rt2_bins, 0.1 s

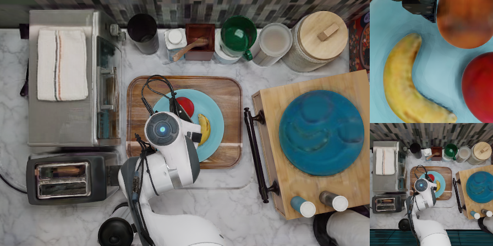R 513 102 61, -1 1 -100, 82 57 0, 61. Camera 499 49 1082, 4 0 -100, -1 -100 0

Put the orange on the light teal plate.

0 128 128 125 128 128 128 195
